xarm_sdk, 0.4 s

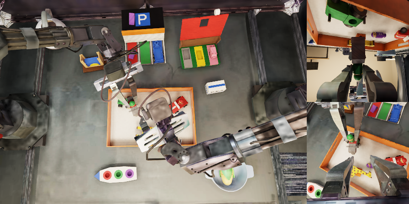R -17 1 136, 60 40 -69, 46 -88 -11, 37. L 31 56 115, -82 -34 -47, 38 -92 -1, 17. Camera -108 -17 725, 22 1 -98, -4 -100 -2
right.set_servo_cartesian([-16.8, 0.8, 135.8, -170.7, -45.3, 20.8])
right.set_gripper_position(497)
left.set_servo_cartesian([30.8, 56.5, 115.4, -179.2, 62.0, 23.2])
left.set_gripper_position(230)

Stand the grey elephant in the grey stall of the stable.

right.set_servo_cartesian([1.3, -3.7, 151.0, -171.9, -44.3, 18.9])
right.set_gripper_position(485)
left.set_servo_cartesian([61.1, 36.7, 126.8, -179.9, 58.2, 21.9])
left.set_gripper_position(44)
